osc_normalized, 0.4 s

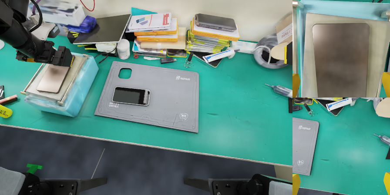R 278 -351 322, 48 1 -88, 2 -100 0, 93. L 398 311 156, 26 -3 -97, -14 -99 -1, 93. Camera 61 -2 566, 44 0 -90, 0 -100 0

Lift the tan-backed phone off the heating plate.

[0.000, 0.000, 0.000, 0.000, 0.000, 0.000, -1.00, 0.004, -0.001, -0.104, -0.002, 0.065, -0.004, -1.00]
